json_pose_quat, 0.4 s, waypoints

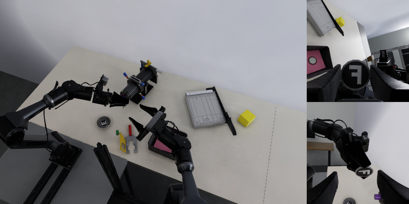R 165 -40 370, 28 96 5, 95 -28 14, 61. L 212 42 345, 32 -90 -31, -28 -40 88, 45. Camera -275 -278 1154, 54 21 -82, 36 -93 0
{"right": {"position": [0.165, -0.040, 0.370], "rotation": [0.395, -0.520, -0.450, -0.609], "gripper": 0.061}, "left": {"position": [0.212, 0.042, 0.345], "rotation": [0.549, 0.807, -0.026, 0.214], "gripper": 0.045}}

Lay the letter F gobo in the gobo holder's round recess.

{"right": {"position": [0.165, -0.040, 0.369], "rotation": [0.395, -0.521, -0.450, -0.608]}, "left": {"position": [0.183, 0.023, 0.379], "rotation": [0.608, 0.775, -0.016, 0.169], "gripper": 0.000}}
